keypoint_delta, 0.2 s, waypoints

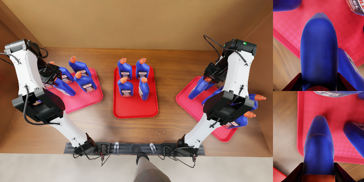R 411 603 351, 0 100 1, 76 1 -65, 34. L -434 607 338, 1 100 -1, 31 1 95, 39. Camera 811, 1 91 42, 100 -1 0

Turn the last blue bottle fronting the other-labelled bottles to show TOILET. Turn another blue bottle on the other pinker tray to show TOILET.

R495484500528501481484499539 L500486503493500461498501549
